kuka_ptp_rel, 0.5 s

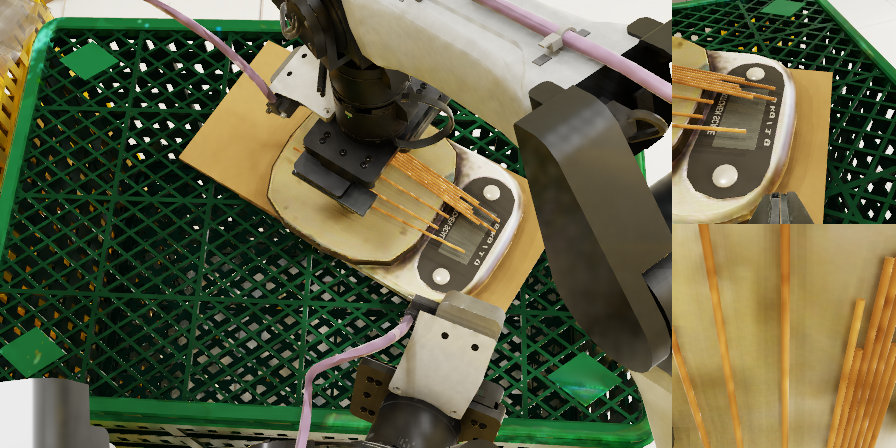R joints 36 125 96 -62 0 -21, 332 11 58, -1 -1 -100, 84 -55 0, 79. L joints -81 93 22 32 -51 -33, 182 -53 87, 85 -34 -39, -37 -93 1, 0. Camera -1 -7 737, 38 7 -92, 3 -100 -6

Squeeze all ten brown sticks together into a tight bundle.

R: PTP_REL {A1 0.01, A2 0.08, A3 0.03, A4 0.15, A5 0.09, A6 0.00}
R: GRIP(69.8)
